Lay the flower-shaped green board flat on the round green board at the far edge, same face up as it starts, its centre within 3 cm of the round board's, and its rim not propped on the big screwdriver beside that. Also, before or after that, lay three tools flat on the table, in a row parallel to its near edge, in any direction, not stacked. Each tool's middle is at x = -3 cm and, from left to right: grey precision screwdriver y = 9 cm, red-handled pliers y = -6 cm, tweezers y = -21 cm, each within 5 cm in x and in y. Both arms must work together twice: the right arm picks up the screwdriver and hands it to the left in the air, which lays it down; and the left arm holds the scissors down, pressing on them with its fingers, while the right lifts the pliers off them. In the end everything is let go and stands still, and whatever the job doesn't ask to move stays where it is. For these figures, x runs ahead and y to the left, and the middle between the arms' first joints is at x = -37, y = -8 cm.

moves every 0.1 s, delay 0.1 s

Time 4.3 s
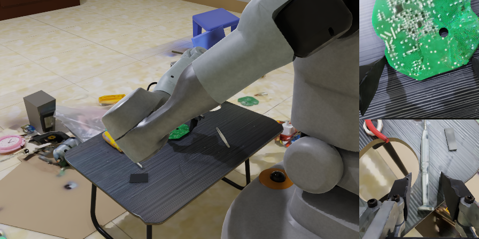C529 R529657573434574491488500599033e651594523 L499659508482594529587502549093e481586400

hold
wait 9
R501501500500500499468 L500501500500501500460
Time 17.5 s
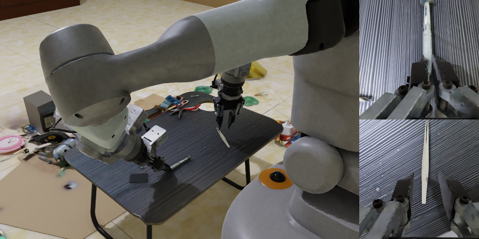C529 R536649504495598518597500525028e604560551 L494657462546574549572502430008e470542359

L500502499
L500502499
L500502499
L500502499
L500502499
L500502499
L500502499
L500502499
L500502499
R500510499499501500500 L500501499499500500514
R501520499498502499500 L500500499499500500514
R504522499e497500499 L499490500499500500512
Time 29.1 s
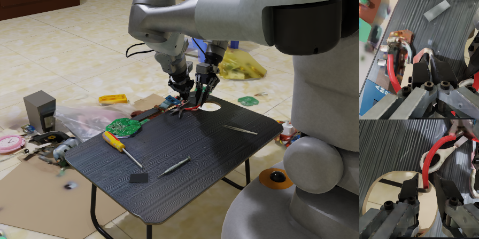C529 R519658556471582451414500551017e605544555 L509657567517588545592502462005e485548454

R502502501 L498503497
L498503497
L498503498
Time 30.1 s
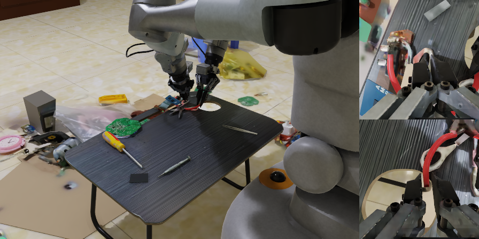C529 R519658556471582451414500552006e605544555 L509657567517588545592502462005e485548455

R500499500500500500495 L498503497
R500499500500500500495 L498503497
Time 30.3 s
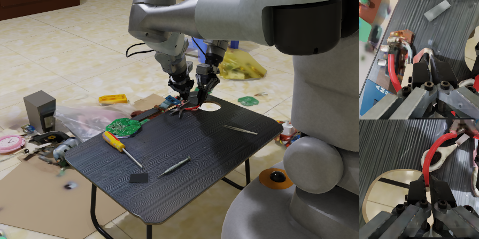C529 R519658556471582451414500552006e605544555 L509657567517588545592502462005e485548455

R500500500500500500495 L498503497
R501496500 L498503497
R501492500501501502495 L498503497
R506492496500498500495 L498503497
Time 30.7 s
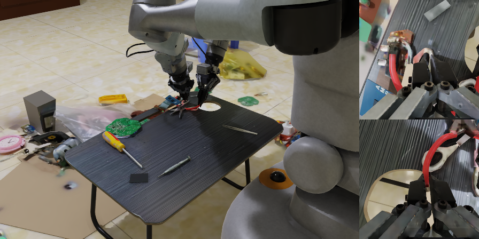C529 R519657556470582452415499552006e606543555 L509657567517588545592502462005e485548455

R512495491498495496495 L498503497
R511497486498493495495 L498503497
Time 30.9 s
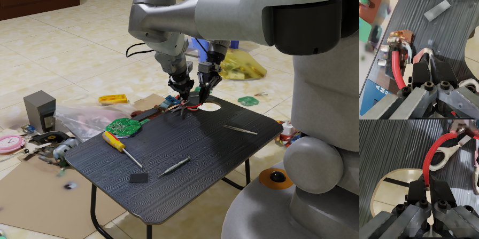C529 R522656554474583450413502549006e607542556 L509657567517588545592502462005e485548455

R507497484498493496495 L498503497
R506497479498493498495 L498503497
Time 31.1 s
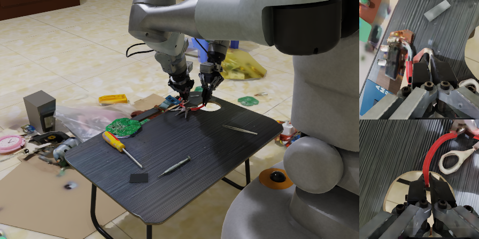C529 R524656552479583448411506545006e606541556 L509657567517588545592502462005e485548455

R505498475499493498495 L498503497
R508491469499495499495 L498503497
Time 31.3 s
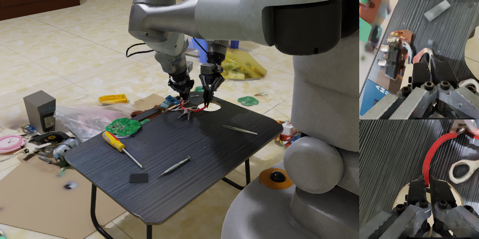C529 R526656547483583446409507541006e606540556 L509657567517588545592502462005e485548455

R510485466e525489506 L498503497
R512477456499500501495e536486507 L498503497
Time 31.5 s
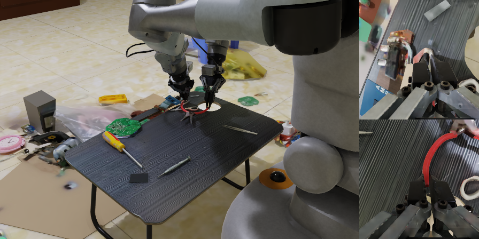C529 R528653541484583447409508540006e610538557 L509657567517588545592502462005e485548455

R509471446498502502495 L498503497
R512480435498503502495 L499497500e501492504
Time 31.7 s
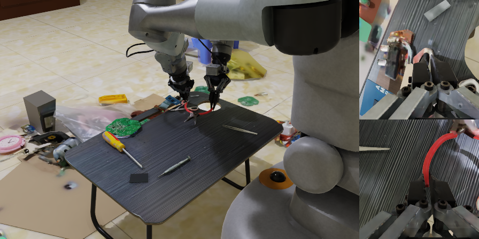C529 R530649532482583447410508542006e617535558 L509657567517588545592502462005e485547455

R518495431497505502495 L499491502e501489504
R523504430496505501495e535512499 L497477497
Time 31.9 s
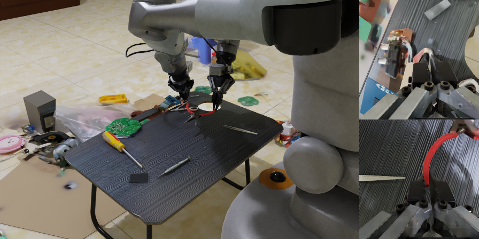C529 R532647520478582447412506546006e624534558 L508656566516589543592502462005e485545455

R523505434497505500495e532517498 L498463493
R516506446497504501495 L492454481
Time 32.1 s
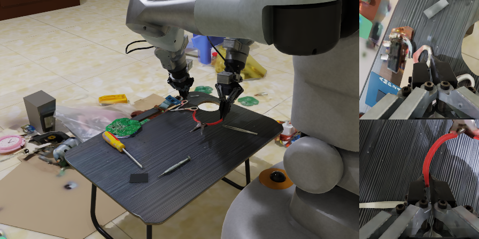C529 R537650508476581447414507551006e629537558 L506650564516589543593502462005e482541452

R512510456497502501495 L491453470
R508516473 L490462467
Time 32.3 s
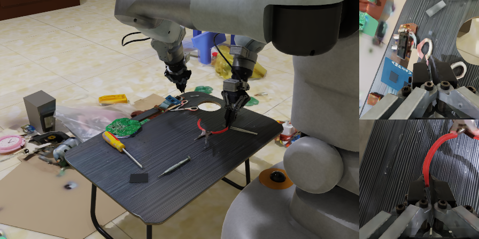C529 R538651499474580446415507552006e632539557 L503642558515589543593502463005e477535446

R507519481 L494471470
R503515490 L498482477e491473483
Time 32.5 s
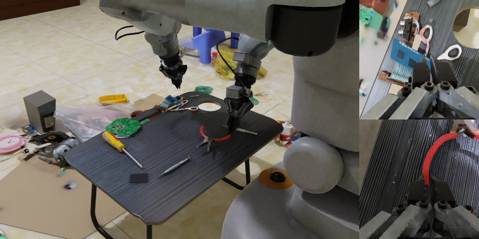C529 R540655496474580446415508552006e631542557 L501636551516589543593502462005e473530440

R501512494 L498486485e497473491
R499506499e501507499 L499491494
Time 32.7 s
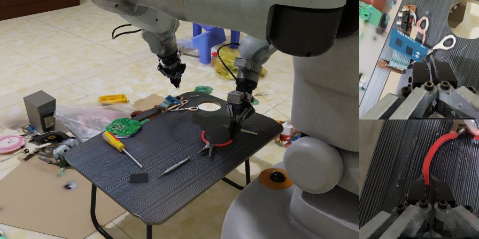C529 R540657494474580446415508552006e631543557 L500634548516589543592502462005e471526437

R499502499e503505499 L500495499
L501497502
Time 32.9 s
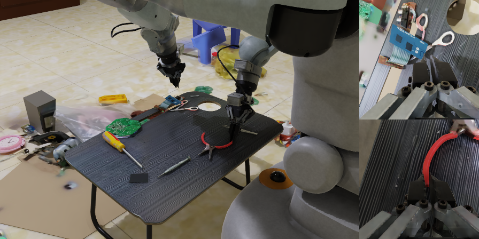C529 R541658494474580446415508552006e631544557 L500634547516589543592502462005e471524437

L501497503
L500497503
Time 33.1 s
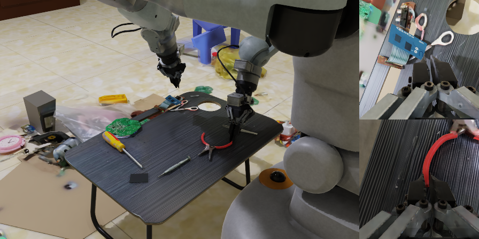C529 R540658494474580445415508552006e631544557 L500634547516589543592502462005e471524437

L500496503
L500497502
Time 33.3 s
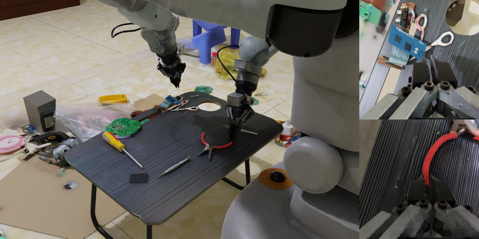C529 R540658494474580446415508552006e631544557 L500633547516589544592502462005e471524437

L501498501
hold
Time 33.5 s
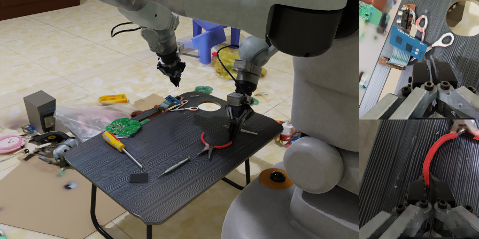C529 R540658494474580446415508552006e631544557 L500633548516588544592502462005e471524437

hold
R500499500500500500515
R500498500500500500515
